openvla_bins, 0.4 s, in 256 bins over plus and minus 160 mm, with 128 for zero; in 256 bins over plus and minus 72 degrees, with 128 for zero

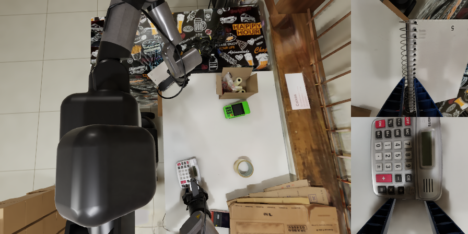R 95 383 931, -6 -15 99, 98 -20 3, 52. L 6 -205 937, -11 2 99, -64 -76 -5, 16. Camera 1000, 0 -17 -99

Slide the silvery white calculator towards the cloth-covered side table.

112 89 135 137 127 129 130 102 59 131 126 121 82 0
